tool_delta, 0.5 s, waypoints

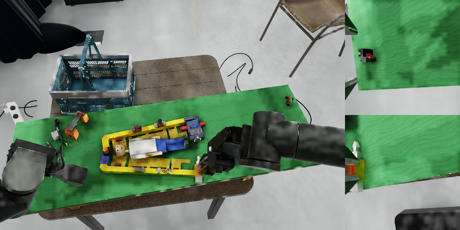R 95 754 310, -35 94 2, -4 0 -100, 18. L -405 723 253, -50 87 2, -5 0 -100, 61. Camera 937, 0 84 55, 100 0 0

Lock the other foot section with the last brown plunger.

R500500500499500500522 L500500499501501500501
